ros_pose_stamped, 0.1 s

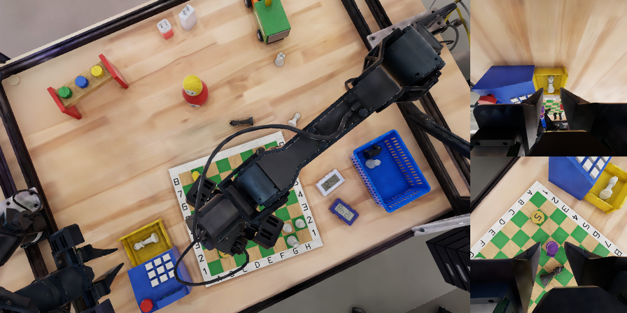R -166 58 56, -25 35 -90, 82 58 0, 38. L -136 295 75, 2 -50 -87, 100 1 1, 27. Camera -115 16 704, 10 -5 -99, -42 -91 0
right_pose: {position: {x: -0.1662, y: 0.0579, z: 0.0558}, orientation: {x: -0.448, y: -0.867, z: -0.100, w: 0.194}}
right_gripper: {position: 0.0377}
left_pose: {position: {x: -0.1361, y: 0.2947, z: 0.0753}, orientation: {x: 0.680, y: 0.687, z: -0.177, w: 0.186}}
left_gripper: {position: 0.0268}

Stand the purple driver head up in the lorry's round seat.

right_pose: {position: {x: -0.1661, y: 0.0575, z: 0.0545}, orientation: {x: -0.452, y: -0.865, z: -0.100, w: 0.192}}
right_gripper: {position: 0.0343}
left_pose: {position: {x: -0.1359, y: 0.2948, z: 0.0753}, orientation: {x: 0.679, y: 0.687, z: -0.177, w: 0.187}}
left_gripper: {position: 0.0254}
